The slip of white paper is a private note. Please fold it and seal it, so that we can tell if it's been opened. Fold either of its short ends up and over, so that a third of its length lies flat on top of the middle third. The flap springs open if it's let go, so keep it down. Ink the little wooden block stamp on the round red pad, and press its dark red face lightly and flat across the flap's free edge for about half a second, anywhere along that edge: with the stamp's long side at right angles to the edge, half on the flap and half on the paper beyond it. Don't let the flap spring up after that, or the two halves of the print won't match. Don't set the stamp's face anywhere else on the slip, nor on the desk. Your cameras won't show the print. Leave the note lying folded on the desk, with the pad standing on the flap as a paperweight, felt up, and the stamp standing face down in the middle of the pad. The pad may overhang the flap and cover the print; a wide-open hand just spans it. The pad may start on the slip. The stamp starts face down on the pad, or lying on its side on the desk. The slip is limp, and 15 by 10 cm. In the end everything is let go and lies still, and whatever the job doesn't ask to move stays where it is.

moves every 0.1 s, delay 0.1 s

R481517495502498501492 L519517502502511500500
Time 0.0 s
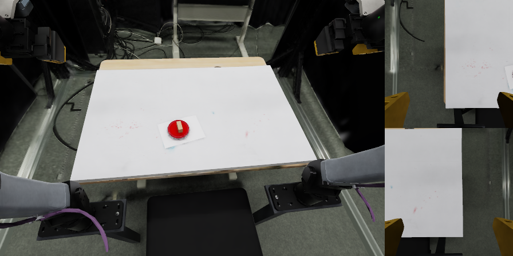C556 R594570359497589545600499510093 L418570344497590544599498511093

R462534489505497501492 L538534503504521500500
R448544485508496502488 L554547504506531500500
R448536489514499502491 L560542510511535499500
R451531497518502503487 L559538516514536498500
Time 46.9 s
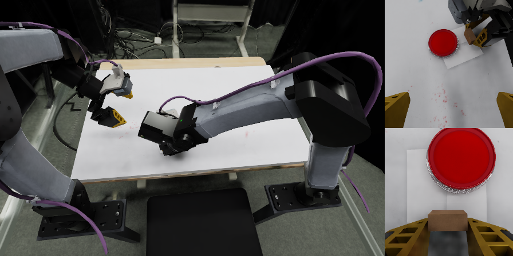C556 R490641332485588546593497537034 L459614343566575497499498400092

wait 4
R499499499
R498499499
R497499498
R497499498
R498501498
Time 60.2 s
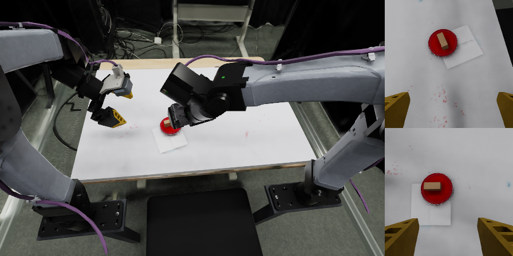C556 R500615340477584550593504537059 L459614343566575497499497400092

done
